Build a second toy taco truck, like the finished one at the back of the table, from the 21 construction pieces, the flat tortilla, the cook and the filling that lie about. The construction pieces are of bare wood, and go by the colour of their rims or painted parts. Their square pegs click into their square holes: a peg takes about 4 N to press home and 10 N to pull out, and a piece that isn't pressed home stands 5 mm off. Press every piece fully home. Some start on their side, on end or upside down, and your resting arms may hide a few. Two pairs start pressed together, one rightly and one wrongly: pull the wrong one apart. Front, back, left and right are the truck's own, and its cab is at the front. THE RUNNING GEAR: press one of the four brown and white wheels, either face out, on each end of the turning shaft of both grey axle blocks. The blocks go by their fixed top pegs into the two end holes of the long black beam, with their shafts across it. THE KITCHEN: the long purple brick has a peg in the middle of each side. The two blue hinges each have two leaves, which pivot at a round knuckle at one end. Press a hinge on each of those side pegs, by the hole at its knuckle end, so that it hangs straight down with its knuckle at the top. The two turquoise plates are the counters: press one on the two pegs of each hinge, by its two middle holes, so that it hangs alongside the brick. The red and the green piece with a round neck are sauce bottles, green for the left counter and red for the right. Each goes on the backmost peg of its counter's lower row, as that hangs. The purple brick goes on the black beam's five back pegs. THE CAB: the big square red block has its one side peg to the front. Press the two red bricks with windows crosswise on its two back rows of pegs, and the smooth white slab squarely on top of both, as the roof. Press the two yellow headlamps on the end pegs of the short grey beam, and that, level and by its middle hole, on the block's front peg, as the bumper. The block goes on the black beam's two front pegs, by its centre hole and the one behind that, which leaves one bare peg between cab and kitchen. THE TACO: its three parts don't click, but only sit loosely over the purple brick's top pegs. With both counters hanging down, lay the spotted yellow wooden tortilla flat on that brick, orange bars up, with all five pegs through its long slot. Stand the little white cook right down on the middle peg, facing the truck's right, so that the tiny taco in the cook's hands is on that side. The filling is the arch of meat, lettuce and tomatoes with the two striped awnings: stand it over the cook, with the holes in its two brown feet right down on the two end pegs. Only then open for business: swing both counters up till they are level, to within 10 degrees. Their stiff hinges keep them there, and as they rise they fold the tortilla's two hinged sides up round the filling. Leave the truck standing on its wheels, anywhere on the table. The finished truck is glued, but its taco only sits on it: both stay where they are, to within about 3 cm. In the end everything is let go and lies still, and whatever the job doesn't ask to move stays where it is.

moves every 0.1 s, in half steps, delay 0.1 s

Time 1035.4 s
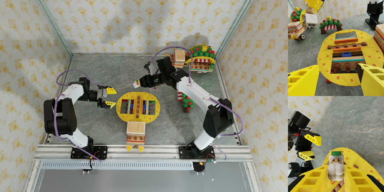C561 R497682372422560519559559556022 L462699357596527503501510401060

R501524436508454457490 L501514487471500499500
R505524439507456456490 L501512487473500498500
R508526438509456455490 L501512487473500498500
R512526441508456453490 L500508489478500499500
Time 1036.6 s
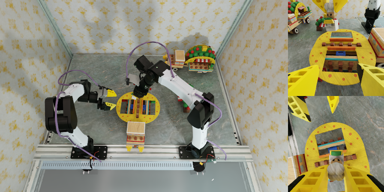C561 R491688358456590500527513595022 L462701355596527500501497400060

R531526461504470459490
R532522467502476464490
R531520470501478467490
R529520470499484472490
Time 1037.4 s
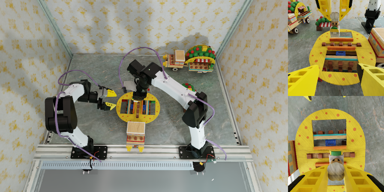C561 R492693356471596502509501600022 L462701355596527500501497400060

R521528472491498484490
R516518476495498487490
R512518477495498489490
R512520477496498491490
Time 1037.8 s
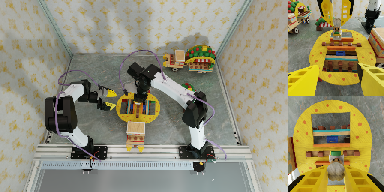C561 R493696355474597500509502600022 L462701355596527500501497400060

R514516477496498491490
R512508477496498491490
R510496478497498493490
R512494477497498493490
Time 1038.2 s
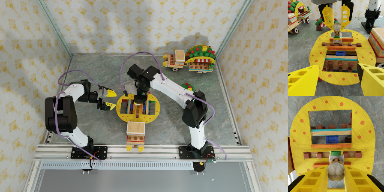C561 R493699355475597499509503600022 L462701355596527500501497400060

R512494477497498493490
R512494477497498493490
R513496479497498493490
R515494483497500493490
R514494487498500494490
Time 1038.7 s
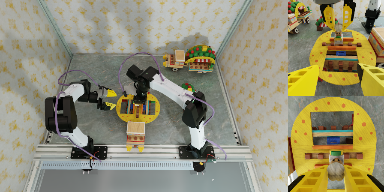C561 R492699354476597500508502600022 L462701355596527500501497400060

R513494490
R508492492
R507492495
R503492497
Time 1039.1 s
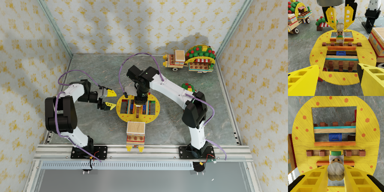C561 R494700353478598498508503600022 L462701355596527500501497400060

R501496497
R500500500
hold
hold
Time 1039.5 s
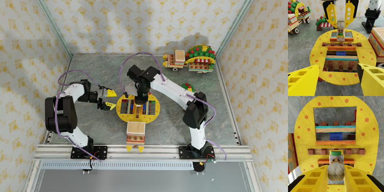C561 R494698352478597499508503600022 L462701355596527500501497400060

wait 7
R496506500501502502490
R495510498502504504490
R493512499502504506490
R488508503505504507490
R483500507506502508490
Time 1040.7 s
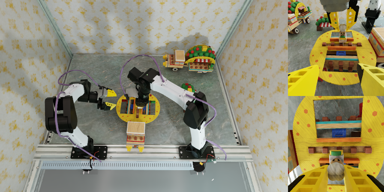C561 R496701351480598497509505599022 L462701355596527500501497400060

R484500509505502507490
R484500509505502507490
R484500509505502507490
R483500507505500507490
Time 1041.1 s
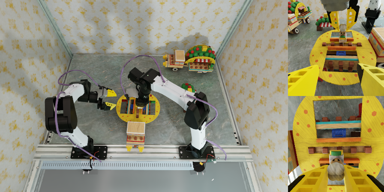C561 R496701351479598497509505599022 L462701355596527500501497400060

R484500509505500507490
R486500508504500505490
R490500507
R495498504
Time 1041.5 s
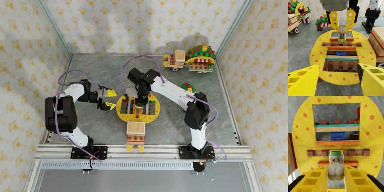C561 R494701351477597499509503600022 L462701355596527500501497400060

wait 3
R502506499
R500512500497500497490
R500518500496500495490
R501524502495500493490
R500522500495500493490
R500522500495500493490
R501526502493500494490
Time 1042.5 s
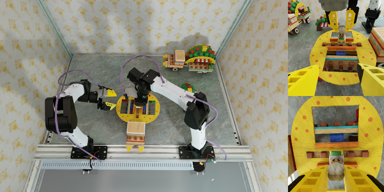C561 R494702352477597500509503600022 L462701355596527500501497400060

R501530502492500492490
R500530500492500492490
R500526500493500494490
R502520499496500495490
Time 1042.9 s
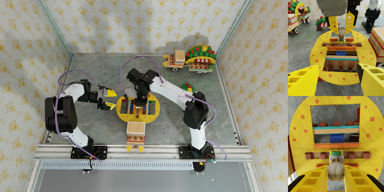C561 R494703352478597499509503600022 L462701355596527500501497400060

R502520499495500493490
R502520499495500493490
R502520499496500495490
R502518499496500495490
R502512499
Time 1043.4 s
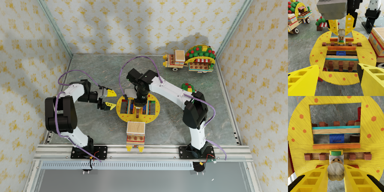C561 R493704352478598498509504599022 L462701355596527500501497400060

R502512499
R502510499
R502510499
R502510499
R502510499
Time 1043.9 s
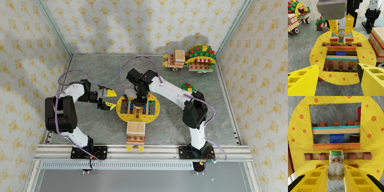C561 R493704352478598498509504599022 L462701355596527500501497400060

R502510499
R502510499
R502510499
R502510499
R502506499
R502502499500500500490
R500500500500500500520
R500502500500500500520
R502502499500500500517
R502490499
R502482499
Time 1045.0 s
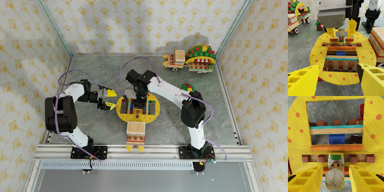C561 R493707352481598496509506599040 L462701355596527500501497400060

R502480499
R504482498
R504482498
R504482498
R502480499
R500482500
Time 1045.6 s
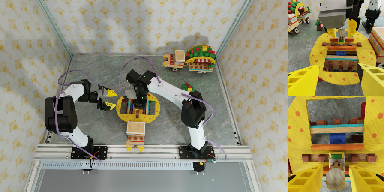C561 R494707352481598496509506599040 L462701355596527500501497400060

R500488500
hold
hold
hold
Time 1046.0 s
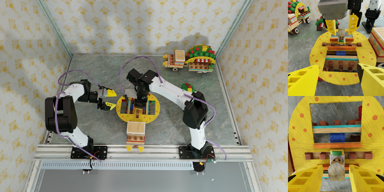C561 R494704352479598498509504599040 L462701355596527500501497400060

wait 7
R501494502
R503484501
R505474502
R505464502
R509452501
R514450496
R519452494496500495500
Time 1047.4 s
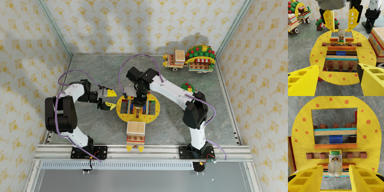C561 R493700353477597500509503600040 L462701355596527500501497400060

R522456495496500495500
R536464498497508503500
R548470501501518513500
R558468504503526523508
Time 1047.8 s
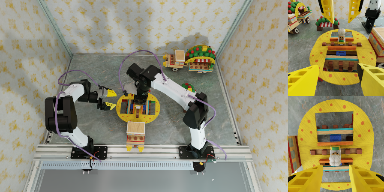C561 R495695352476597500511502599040 L462701355596527500501497400060

R548456510510530533508
R533452521513528540505
R525460524513526540500
R527468528511524537500
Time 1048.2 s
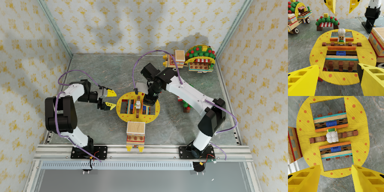C561 R506691352467594507525501597048 L462701355596527500501497400060

R527470528510522535500
R530468529511520532500
R531468528511516530500
R535470526510512524500
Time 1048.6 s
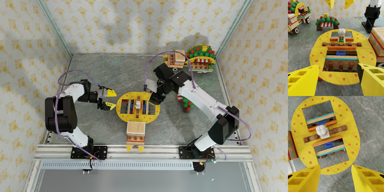C561 R514689355457589516537501593048 L462701355596527500501497400060

R537474526509508520500
R539480525506502515500
R542484523505496513500
R547488524504492509500
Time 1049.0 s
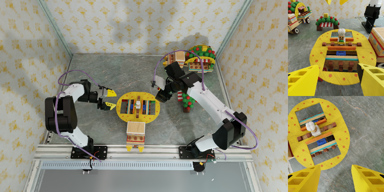C561 R522687358453586522544502590048 L462701355596527500501497400060

R551492518503490507500
R556494513502488506500
R558498508500488504500
R560502507500486504500
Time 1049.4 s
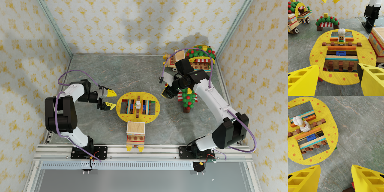C561 R532686364451584524545500589048 L462701355596527500501497400060

R560504507497486503500
R560506507497484503500
R559510510495484504500
R556510513495484504500
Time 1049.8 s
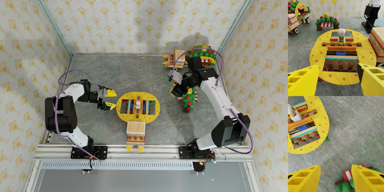C561 R544687367451584525545499590048 L462701355596527500501497400060

R555506516498484505500
R553502517498482505500
R553502517498482505500
R555504516496478506500
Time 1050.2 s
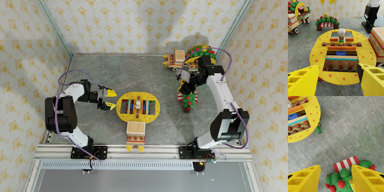C561 R555689371451584524542499591048 L462701355596527500501497400060

R556508515497472508500
R556512513497466508500
R552514510495464509500
R528510499495470509500
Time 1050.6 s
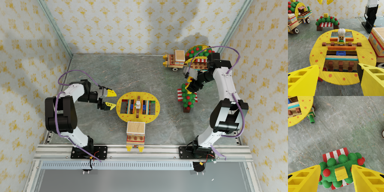C561 R566692376450584520534498594048 L462701355596527500501497400060

R521510493495470509500
R517510489494470511500
R521510493494472511500
R518516490491478510500
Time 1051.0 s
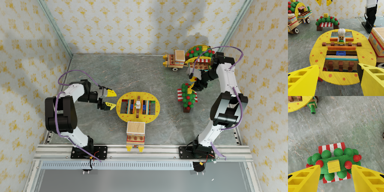C561 R572694378449585514522497598048 L462701355596527500501497400060

R509516485491480510500
R502512484491484510500
R503510486493486509500
R503512488491488510500
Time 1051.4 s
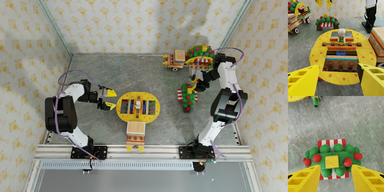C561 R574697378448585509514498599048 L462701355596527500501497400060

R505514487491488510500
R505514487489490511500
R502508488489492511500
R499502487489494509500
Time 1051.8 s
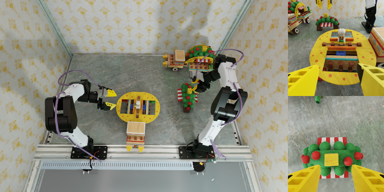C561 R576700378447585507509497600048 L462701355596527500501497400060

R495498489491496508500
R495498487489498509500
R495498487489498509500
R496500486489498509500
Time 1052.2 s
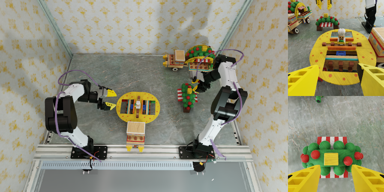C561 R576700378447584507507497600048 L462701355596527500501497400060

R495500487491500508500
R495498487492500508500
R494496492494500507500
R496498495
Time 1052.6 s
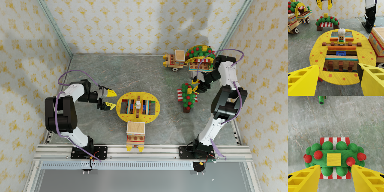C561 R576700377445583503507501600048 L462701355596527500501497400060

hold
hold
hold
hold
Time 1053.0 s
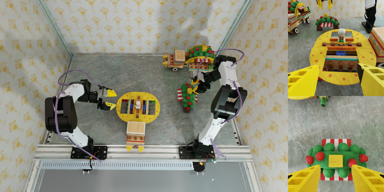C561 R575700376443582502507502600048 L462701355596527500501497400060

R500516500
R500530500502502499500
R500534500
R499536503
R498530512507502497500
R498528512509502496500
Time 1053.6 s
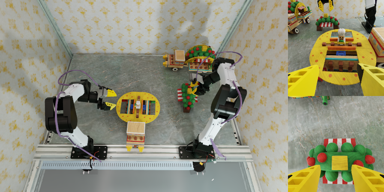C561 R575704374442582499507505600048 L462701355596527500501497400060

R497524514509502496500
R495522513509502496500
R492520512507502497500
R489520511507502497500
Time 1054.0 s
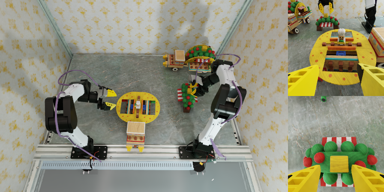C561 R575707375442582500507505600048 L462701355596527500501497400060

R489514511507502497500
R491508510507502497500
R491504510507502497500
R491502510507500497500
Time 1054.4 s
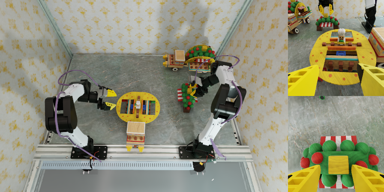C561 R575709375443582501508504600048 L462701355596527500501497400060

R491502508506500498500
R491502508506500498500
R492502506
R495498504
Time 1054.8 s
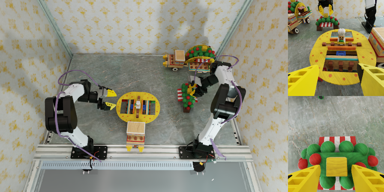C561 R574710376443582501508504600048 L462701355596527500501497400060

R499494503
R501492502
R500492500
R499496498
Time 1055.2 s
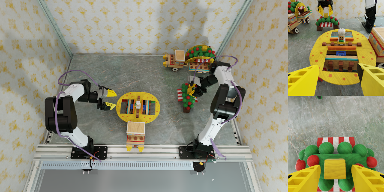C561 R574710376443582503508502600048 L462701355596527500501497400060

R499498498
hold
hold
R501500497500500500460
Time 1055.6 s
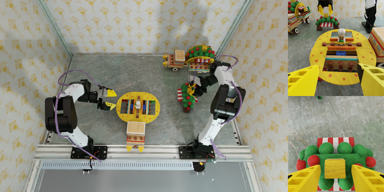C561 R574710376443582503508501600048 L462701355596527500501497400060

R502500499500500500460
R502500499500500500473
R502500499500500500473
R502500499500500500473
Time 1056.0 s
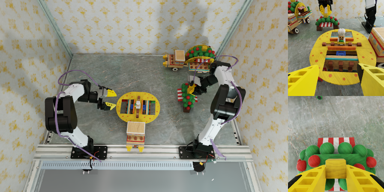C561 R573710376443582503508501600028 L462701355596527500501497400060

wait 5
R502494499
R500486500
R500476500
R500464500
R500454500
R500444500
R497436497498510501490
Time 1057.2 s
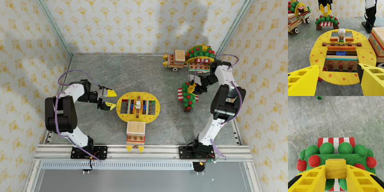C561 R574708377444583504508501600028 L462701355596527500501497400060

R492430492498518501490
R489426489499526503490
R487418490499530503490
R485422491499532503490
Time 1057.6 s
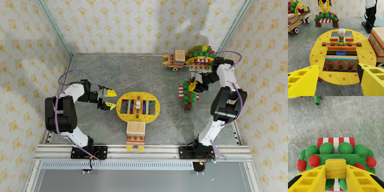C561 R574701377445583508515500599028 L462701355596527500501497400060

R482430493498534505490
R479436496498536505490
R477440497500538504490
R473446498502538504490
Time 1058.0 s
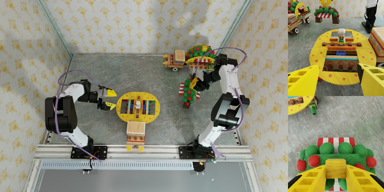C561 R572693375447584516531502595028 L462701355596527500501497400060

R474452500503538503490
R474454506505536502490
R477454512507532501490
R474454515509526501490
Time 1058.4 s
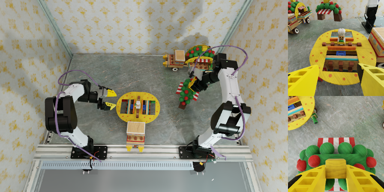C561 R568687371450584521546505589028 L462701355596527500501497400060

R471454514509520501490
R462452512511514500490
R456448510511512500490
R448444507513510501490
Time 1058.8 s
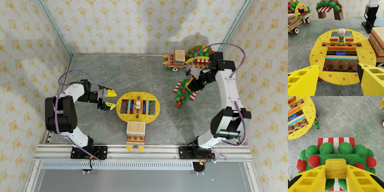C561 R563683370452585523553507585028 L462701355596527500501497400060

R445440508515510500490
R443438509518510501490
R442438512520510500490
R443438515520508502490
